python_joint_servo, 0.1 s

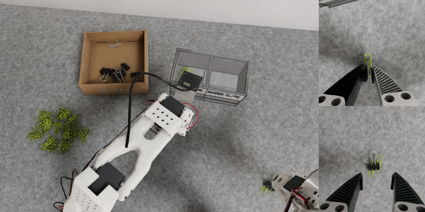R joints 40 -31 44 64 -78, 115 -236 73, 19 -15 -97, -57 -82 2, 36. L joints 26 38 -22 68 -73, 224 -36 24, 8 -6 -100, -31 -95 3, 6. Camera 113 -19 497, 31 6 -95, 10 -99 -3
right.servo_j([0.690, -0.542, 0.768, 1.109, -1.370])
right.gripper.move(0.036)
left.servo_j([0.449, 0.658, -0.376, 1.180, -1.277])
left.gripper.move(0.006)

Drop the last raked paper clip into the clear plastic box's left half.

left.servo_j([0.450, 0.619, -0.382, 1.187, -1.277])
left.gripper.move(0.001)
